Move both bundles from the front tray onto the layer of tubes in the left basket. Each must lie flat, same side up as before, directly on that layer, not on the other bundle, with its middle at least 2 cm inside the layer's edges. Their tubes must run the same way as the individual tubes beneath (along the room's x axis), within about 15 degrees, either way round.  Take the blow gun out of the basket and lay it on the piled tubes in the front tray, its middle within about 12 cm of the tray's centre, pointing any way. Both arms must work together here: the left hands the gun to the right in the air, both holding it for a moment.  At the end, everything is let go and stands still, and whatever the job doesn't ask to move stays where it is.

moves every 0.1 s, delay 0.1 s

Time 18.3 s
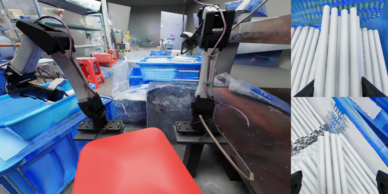C527 R568521461467578554570482569089 L383580402525561575593505465043

R498504498 L510509499497501494490
R498503498 L510509499497501494490
R498501498 L510509499497501494490
R498501498 L510509499497502494490
R498501498 L510508499497502494490
R498501498 L510508499497502494490
R498501498 L509508499497501494490
R498501498 L509508499497501494490
R498500499 L509508499497501494490
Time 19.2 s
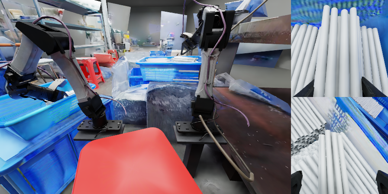C527 R568522461466578552570484570089 L383580402525562575593505464043

R498500499 L509508499498501495490
L509508499498502495490
L509507499498501495490
L508506499498501495490
L508505499498501496490
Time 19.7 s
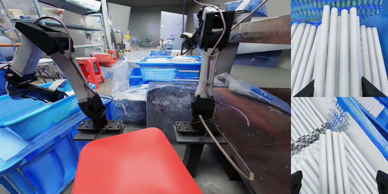C527 R567522461466579552570484570089 L384581402527562574593503464043

L508505500498501496490
L508505500498501496490
L507505500498501496490
L506505499498501496490
L506505499498501496490
L506504499498501496490
L506504499498501496490
L506504499498501496490
L506504499498501496490
L506504499498501496490
L506503499499501496490
L504502500
L503500500
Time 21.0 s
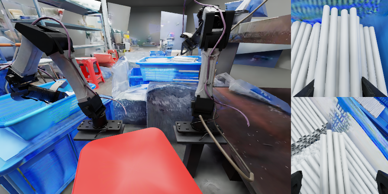C527 R567522461466579552570484570089 L385582401529562573593499463043

hold
hold
hold
L501500500500500500528
L500500500500500500528
L500500500500500500524
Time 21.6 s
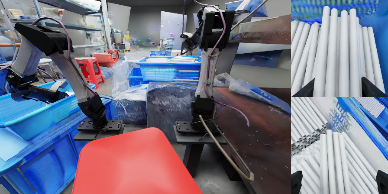C527 R567522461466579552570484570089 L386582401530562573593499463057

hold
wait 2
R499508501498500501500 L500488500501499503500
R498516501496500501500 L500477500503499504500
R496527503492500501500 L499462501504498507500
R496535504490500500500 L498451501506496509500
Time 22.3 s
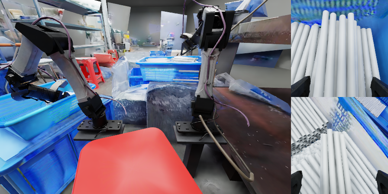C527 R567525460465580549570487570089 L387579401529562573593500463070

R496532505491500500500 L497451502507496509500
R497530505492500499500 L496455502508496508500
R499526505493501499500 L496460501507496506500
R500521504495501498500 L496468501506496505500
R500518503495502498500 L496472501506496505500
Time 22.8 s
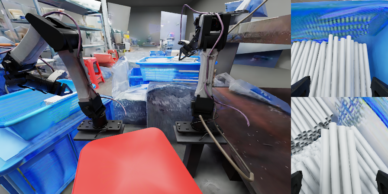C527 R565534462463583541568495573089 L387566402522561576593510465070

R501513503497502498460 L496479501505497504500
R502510502498502498460 L495483501504497503500
R502509502498502498460 L494486501504497503500
R502508501498501498460 L494486501504497503500
R502508501498501498460 L494487501504497503500
